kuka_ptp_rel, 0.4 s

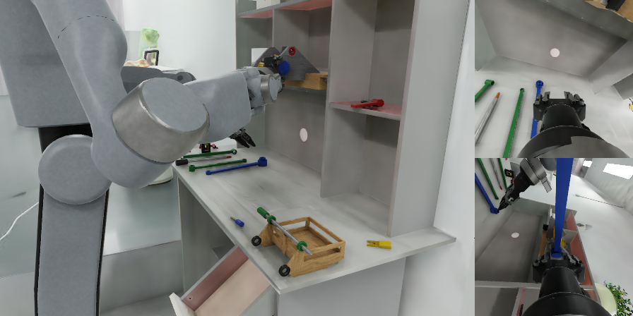R joints -46 47 -15 110 -55 -1 5, 542 3 370, 69 71 15, -21 0 98, 36. L joints 61 -40 0 -107 -86 23 -35, 543 209 102, 71 -21 -67, 2 -95 31, 48. Camera 25 -881 410, 38 88 -28, 92 -40 0

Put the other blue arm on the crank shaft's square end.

R: GRIP(0.0)
L: PTP_REL {A1 -5.25, A2 -1.51, A3 6.56, A4 4.61, A5 6.08, A6 0.52, A7 -5.42}
L: GRIP(48.7)
